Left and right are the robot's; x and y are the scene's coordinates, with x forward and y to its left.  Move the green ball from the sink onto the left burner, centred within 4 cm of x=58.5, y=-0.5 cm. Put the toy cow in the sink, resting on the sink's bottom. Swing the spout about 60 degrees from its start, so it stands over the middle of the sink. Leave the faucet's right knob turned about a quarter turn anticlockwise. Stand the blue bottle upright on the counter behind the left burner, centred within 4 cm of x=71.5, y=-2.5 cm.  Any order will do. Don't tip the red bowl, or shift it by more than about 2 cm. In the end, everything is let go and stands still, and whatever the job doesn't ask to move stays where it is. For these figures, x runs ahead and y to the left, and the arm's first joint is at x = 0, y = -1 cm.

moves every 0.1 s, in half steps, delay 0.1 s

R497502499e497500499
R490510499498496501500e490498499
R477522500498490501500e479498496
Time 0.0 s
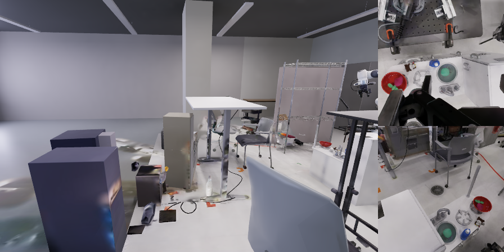C514 R999550818520597484498484401088e999482838

R461538500498484504500e465496495
R443556498496478505500e448496493
R432572498494470506500e432496491
R422588501492466507500e418498490
R414602503490460506500e406502489
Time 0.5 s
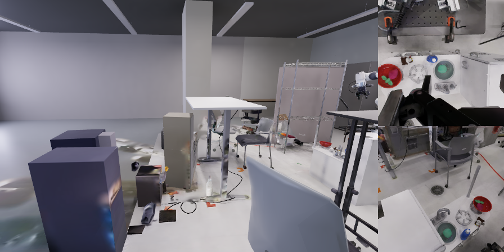C514 R999560818519597484511482402088e999482837

R408616504488456507500e396506491
R405630504484452509500e386512494
R404642502483450510500e379518498
R406654501481448511500e372526502
R409664502481444511500e368534507
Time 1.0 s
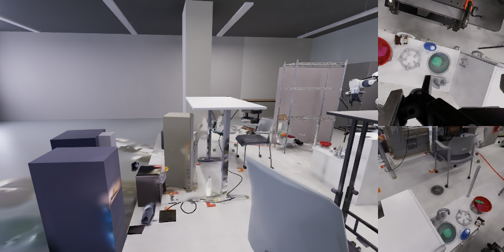C514 R999584819518597484540477411088e999484836

R416674502479442512500e365544511
R421682504478442515500e365554518
R428688502477442516500e364564525
R436692502475442517500e366574528
R447696500473442518500e371582533
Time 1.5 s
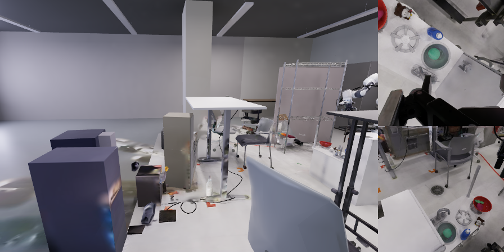C514 R999619821517596480571474434088e999493838

R457696497474442519500e376592537
R466694497475444521500e383600542
R475690493476446523500e392606546
R485684490476448523500e402610547
R493678488476450523500e411614546
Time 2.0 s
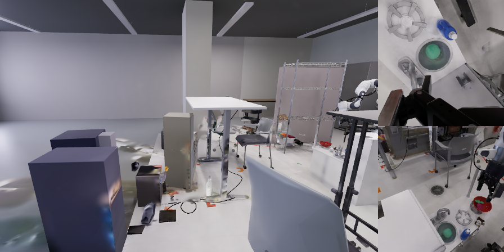C514 R999656821515595474591477467088e999508844

R501670486477454525500e423616547
R507660484479458524500e432616546
R513648483481460523500e443612545
R515636482483464523500e453608543
R517622481483468523500e461602541
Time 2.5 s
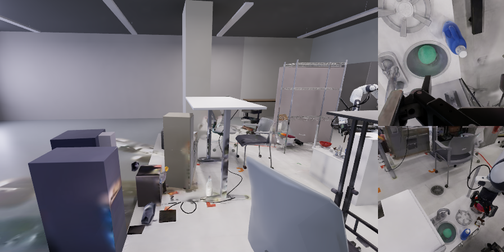C514 R999686819512594469599486495088e999527851

R517608481485472522500e470594536
R515592482488476519500e476586535
R512578484489478518500e482576529
R505562485490482515500e487564526
R498548489492486514500e491550521
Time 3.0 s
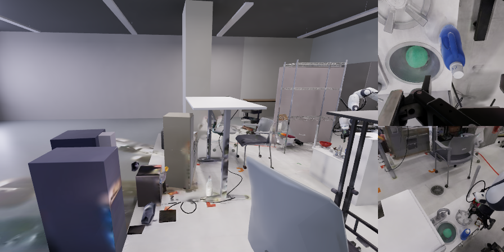C514 R999703816509593465599495512088e999540856

R492532493494492510500e496536516
R486518496496496509500e498524513
R483506498497498506500
R481502499497498506500
R481500499497500506500
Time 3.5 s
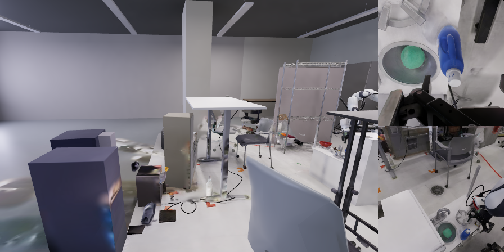C514 R999707816508593464599497515088e999545857

R484500500496500505500
R488502500
R493504500
R497504499
hold
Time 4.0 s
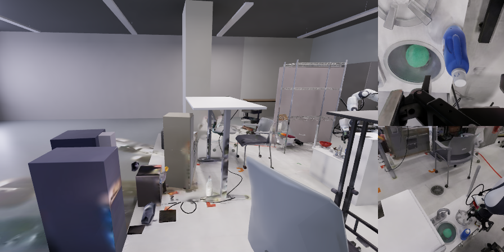C514 R999707816506592462599500516088e999546859

hold
hold
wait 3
R497526490
R495554480
R497576471
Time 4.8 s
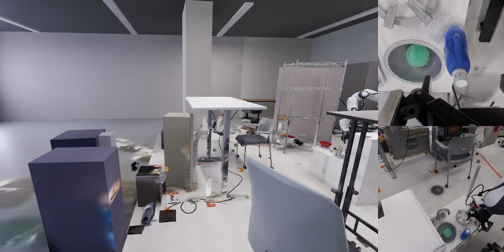C514 R999708815506592462599500515088e999549858

R501590465
R502590467
R501584469
R498568480
R497554488
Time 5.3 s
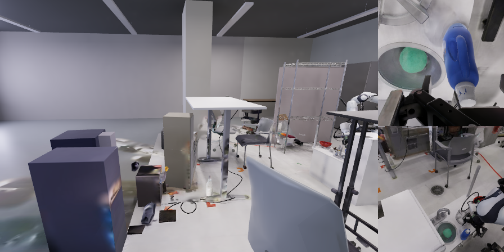C514 R999722808506592461599499515088e999560856

R495536496
R496524500505498501500
R497518502505496501460
R498516501505496501460
R499514503505496501460
